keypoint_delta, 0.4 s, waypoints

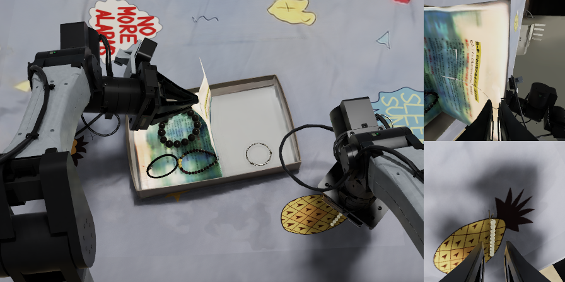R 186 821 244, 2 100 1, 76 -1 -65, 23. L -71 710 393, 90 42 13, 40 -91 13, 8. Camera 1122, -4 91 41, 100 5 0

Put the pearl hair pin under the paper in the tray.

R496513501497499504503499496 L500500500498505499502495501
